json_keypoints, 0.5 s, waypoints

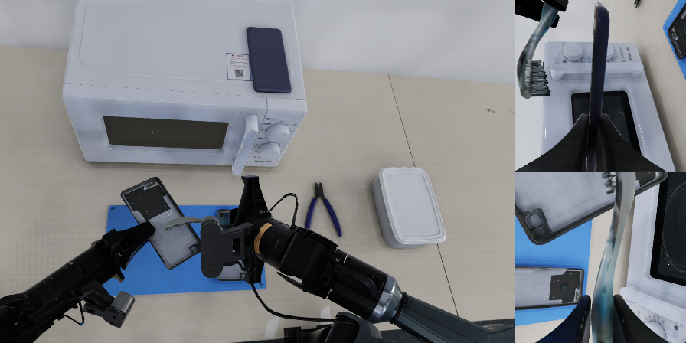R 206 -120 226, 49 25 -83, 85 6 52, 14. L 198 18 197, 62 -76 -18, -9 16 -98, 6. Camera -5 -10 867, 41 -22 -88, -8 -98 21
{"right": {"points": [146.4, -150.3, 325.8, 191.1, -121.0, 217.0, 220.1, -119.1, 234.8]}, "left": {"points": [123.1, 109.7, 218.0, 196.5, 20.2, 183.9, 198.8, 16.2, 209.2]}}

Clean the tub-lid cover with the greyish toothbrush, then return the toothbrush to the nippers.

{"right": {"points": [146.8, -150.3, 329.7, 200.2, -118.7, 226.5, 216.9, -117.7, 237.4]}, "left": {"points": [123.1, 109.7, 218.0, 196.7, 19.7, 186.7, 198.5, 16.6, 206.4]}}
